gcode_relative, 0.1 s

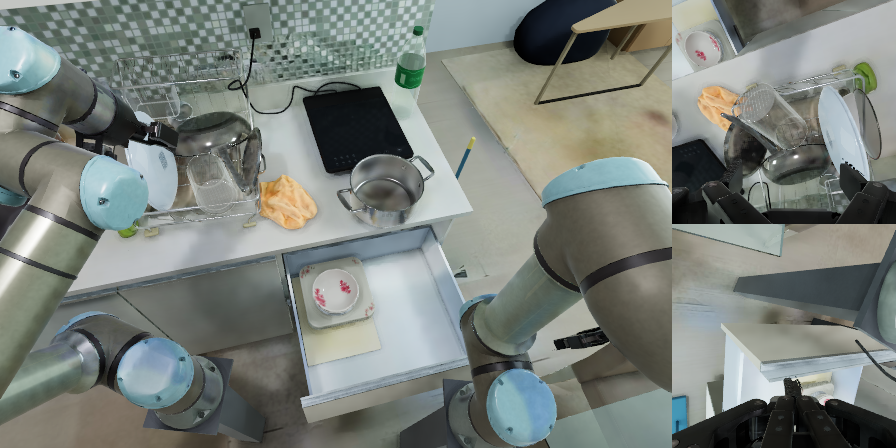R 174 -524 43, -2 53 -85, -38 78 50, 0. L 368 391 407, 46 -1 -89, 1 100 0, 88. Camera -130 3 949, 55 3 -84, 8 -100 2

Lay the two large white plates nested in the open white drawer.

T1 G91 G1 X0.0 Y0.0 Z0.0 A0.0 B0.0 C0.0 S0.4
T2 G91 G1 X5.0 Y2.3 Z-3.8 A-1.0 B1.4 C0.0 S87.6
